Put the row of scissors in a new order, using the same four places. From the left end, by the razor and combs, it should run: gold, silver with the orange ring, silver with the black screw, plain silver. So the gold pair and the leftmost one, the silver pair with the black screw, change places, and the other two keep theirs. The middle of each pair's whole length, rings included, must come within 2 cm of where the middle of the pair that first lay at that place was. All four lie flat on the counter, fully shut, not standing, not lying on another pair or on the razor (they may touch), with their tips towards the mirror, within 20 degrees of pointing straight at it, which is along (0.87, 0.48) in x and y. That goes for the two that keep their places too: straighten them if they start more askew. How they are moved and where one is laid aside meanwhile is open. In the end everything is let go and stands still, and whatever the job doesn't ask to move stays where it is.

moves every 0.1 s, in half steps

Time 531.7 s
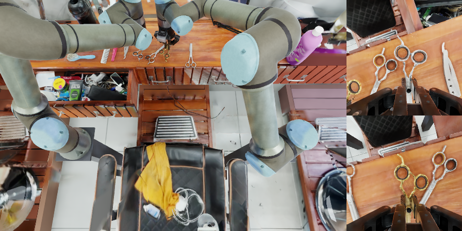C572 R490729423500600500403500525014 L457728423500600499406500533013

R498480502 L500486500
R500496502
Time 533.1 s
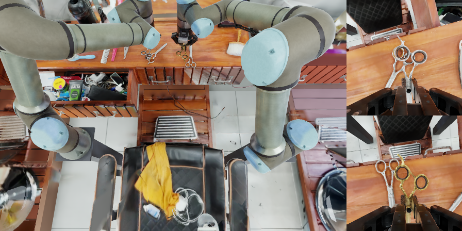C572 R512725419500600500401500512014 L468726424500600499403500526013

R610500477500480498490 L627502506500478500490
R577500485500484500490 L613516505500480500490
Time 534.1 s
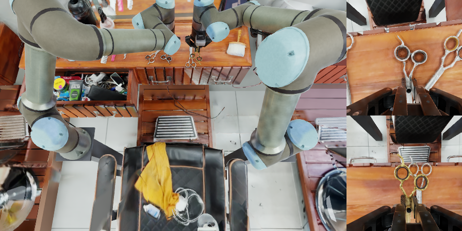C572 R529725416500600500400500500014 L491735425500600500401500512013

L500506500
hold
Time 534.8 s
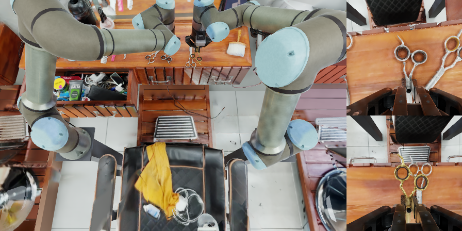C572 R529725416500600500400500500014 L491736425500600499401500511016

L500498500500500500509
hold
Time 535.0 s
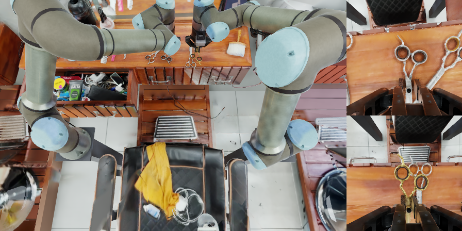C572 R529725416500600500400500500014 L491736425500600499401500511022

L500488500
L500478500
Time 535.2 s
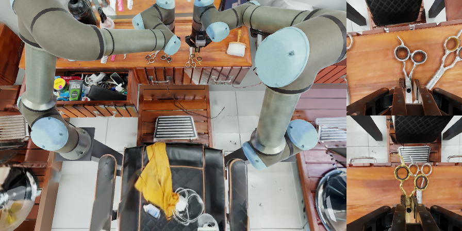C572 R529725416500600500400500500014 L491735425500600499401500512021

L496454499500508500500
L489440498502518500500
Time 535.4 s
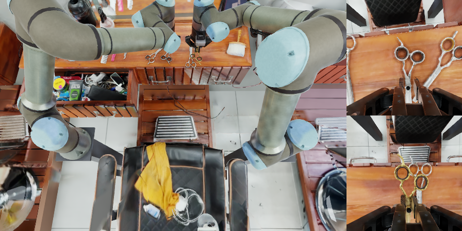C572 R529725416500600500400500500014 L491731424500600499401500514021

L466448492502542500500
L444468486500558500500
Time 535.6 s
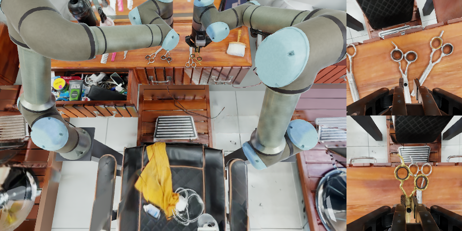C572 R529725416500600500400500500014 L488727424500600500404500528021

L429494483500570500509
L431506483500570500509
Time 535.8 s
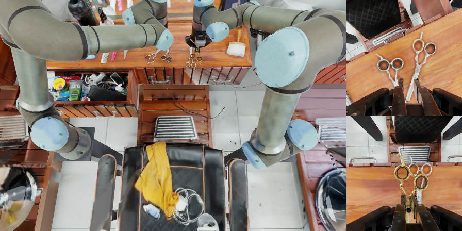C572 R529725416500600500400500500014 L482726422500600500413500549025

L447514488500556500509
L464512493500542500500
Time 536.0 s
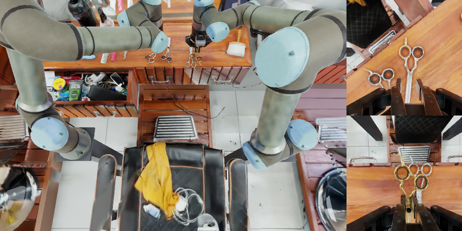C572 R529725416500600500400500500014 L477728421500600500423500563030

L485506499500520500500
L494502499500510500500
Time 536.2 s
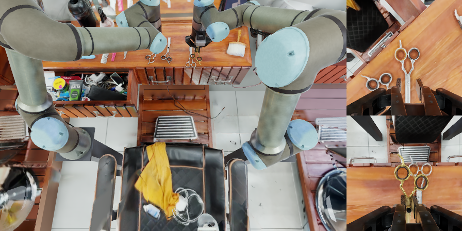C572 R529725416500600500400500500014 L476728421500600500427500568030

L498498500
hold
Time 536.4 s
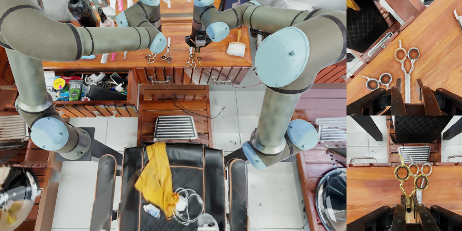C572 R529725416500600500400500500014 L476728421500600500427500569030

hold
L500514500
L502530500
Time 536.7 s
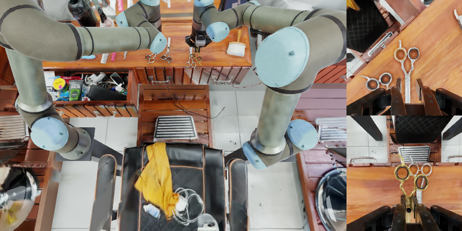C572 R529725416500600500400500500014 L476729421500600500427500569030

L502540500
L500536498
